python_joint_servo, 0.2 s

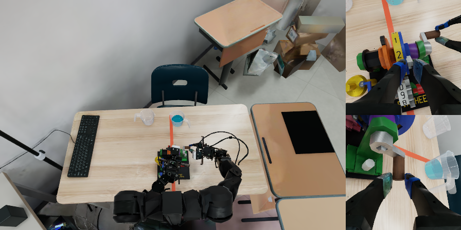R joints 37 29 -67 30 -18 7 51, 356 -106 80, 43 78 -46, 76 -4 64, 17. L joints -2 -3 45 98 2 31 50, 294 -21 141, 72 -17 -68, -24 -97 -1, 10. Camera -87 -10 1242, 50 0 -87, -3 -100 -2
right.servo_j([0.651, 0.497, -1.163, 0.520, -0.310, 0.119, 0.898])
right.gripper.move(0.017)
left.servo_j([-0.034, -0.054, 0.783, 1.714, 0.043, 0.533, 0.881])
left.gripper.move(0.010)

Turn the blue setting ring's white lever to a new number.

right.gripper.move(0.003)
left.servo_j([0.009, -0.055, 0.791, 1.703, 0.034, 0.542, 0.868])
left.gripper.move(0.003)
